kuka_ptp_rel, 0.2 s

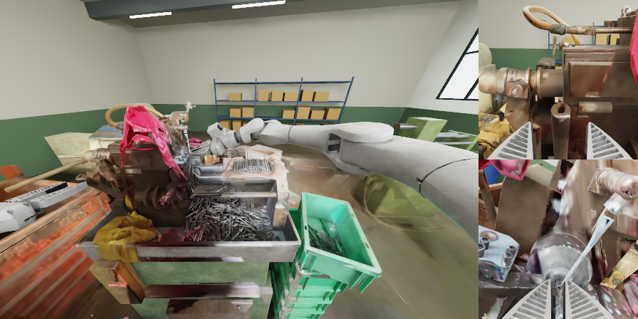R joints 43 -16 -100 -59 63 5 38, 672 255 92, 17 91 -38, 91 0 42, 12. L joints 108 25 -76 -130 -63 27 -28, 407 577 85, 99 0 -17, 0 -100 0, 58. Base. Camera 58 24 359, 89 1 -45, 1 -100 0

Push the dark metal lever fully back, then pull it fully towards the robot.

R: GRIP(12.8)
L: PTP_REL {A1 -2.04, A2 4.11, A3 3.37, A4 1.78, A5 0.09, A6 0.22, A7 3.73}
L: GRIP(60.0)
SET_base({forward 0.0, left 0.0, turn_left 0.12})
